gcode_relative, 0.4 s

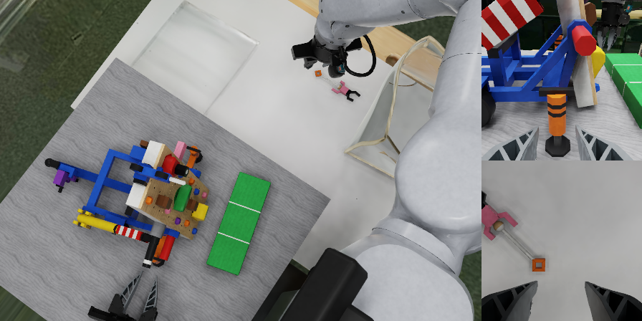R 263 -470 84, 8 8 -99, 69 72 12, 32. L 279 91 178, 27 -93 -27, -96 -28 0, 26. Camera 124 22 1240, 13 -19 -97, -83 -56 0

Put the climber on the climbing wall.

T1 G91 G1 X-4.5 Y-15.6 Z-12.6 A-3.8 B3.1 C-1.1 S32.8
T2 G91 G1 X0.0 Y0.0 Z0.0 A0.0 B0.0 C0.0 S26.1
